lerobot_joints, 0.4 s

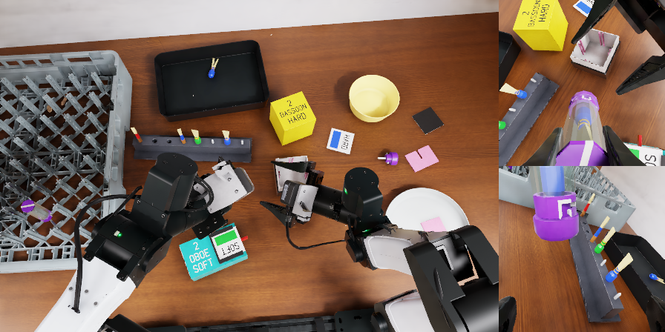R joints 15 89 15 57 -45 -41, 283 -45 127, 46 86 -20, 82 -32 48, 83. L joints -32 63 52 -35 12 29, 248 42 213, 45 -55 -71, -87 -46 -20, 26. Camera 21 11 915, 36 -2 -93, -8 -100 -1
{"right_j1.pos": 15.2, "right_j2.pos": 88.7, "right_j3.pos": 15.3, "right_j4.pos": 56.5, "right_j5.pos": -45.3, "right_j6.pos": -40.9, "right_grip.pos": 88, "left_j1.pos": -32.2, "left_j2.pos": 63.2, "left_j3.pos": 52.2, "left_j4.pos": -34.9, "left_j5.pos": 11.8, "left_j6.pos": 28.8, "left_grip.pos": 28}

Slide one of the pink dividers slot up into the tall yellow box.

{"right_j1.pos": 16.0, "right_j2.pos": 77.9, "right_j3.pos": 15.8, "right_j4.pos": 41.9, "right_j5.pos": -40.6, "right_j6.pos": -28.5, "right_grip.pos": 90, "left_j1.pos": -29.6, "left_j2.pos": 67.2, "left_j3.pos": 60.0, "left_j4.pos": -45.0, "left_j5.pos": 8.6, "left_j6.pos": 21.9, "left_grip.pos": 0}
